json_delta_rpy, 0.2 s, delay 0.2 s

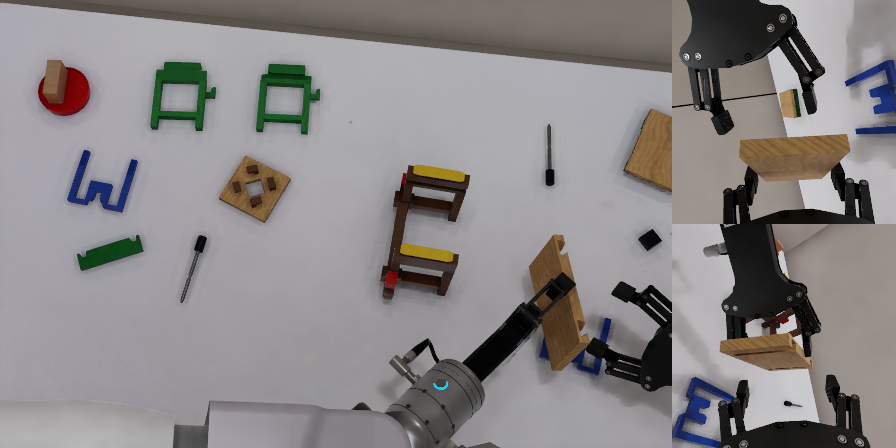R 439 -199 120, 43 88 -22, 52 -5 85, 72. L 454 -140 102, 75 -58 -31, -26 17 -95, 66. Camera 188 36 993, 33 5 -94, 16 -99 0

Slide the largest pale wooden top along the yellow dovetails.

{"right": {"position": {"x": 20.8, "y": 25.7, "z": 0.9}, "rotation": {"roll": -0.6, "pitch": 14.9, "yaw": -0.3}, "grip": 1.00}, "left": {"position": {"x": 12.6, "y": 37.1, "z": 29.1}, "rotation": {"roll": 13.9, "pitch": -0.3, "yaw": -4.0}, "grip": 0.34}}
